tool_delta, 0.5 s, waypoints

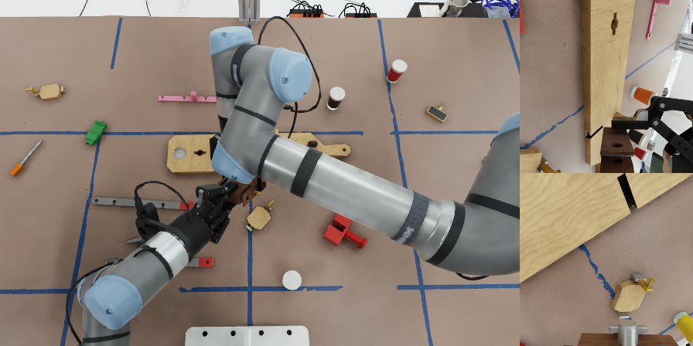R -23 711 242, 6 81 -59, 85 -35 -39, 87. L -49 684 209, 53 47 70, -7 -80 59, 27. Camera 813, 1 94 35, 100 -2 0

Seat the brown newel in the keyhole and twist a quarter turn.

R503513461500500499501 L523515509517508505473
